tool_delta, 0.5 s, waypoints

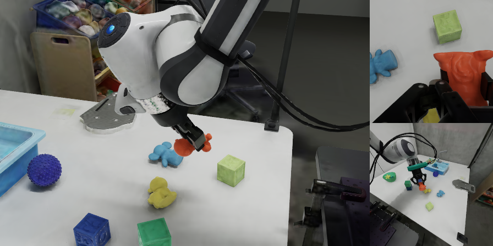R 19 463 717, 38 84 38, 60 8 -80, 39. Camera 644, 0 50 86, 100 0 0

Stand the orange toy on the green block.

R475534449509436457461
